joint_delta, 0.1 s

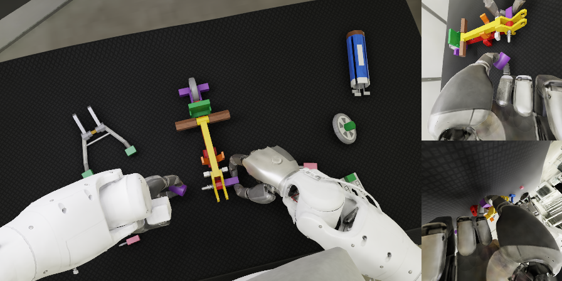R joints 8 -32 53 111 -127 20 -25, 366 -26 44, 1 49 -87, -100 8 3, 12, tips -39 -87 192, -38 -106 193, -20 -77 100, 0 -78 94, 18 -84 82. L joints 112 -35 -57 104 60 -31 -22, 379 102 63, 14 -83 -53, -39 45 -80, 20, tips -42 83 192, -42 113 194, -22 77 101, -3 78 96, 16 84 85. Camera 239 62 940, 25 -6 -97, -24 -97 0

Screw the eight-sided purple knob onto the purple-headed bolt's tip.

R500500500500500500500488t500500500i500500500r500500500l500500500 L499537497477606458500480t500500500r500500500
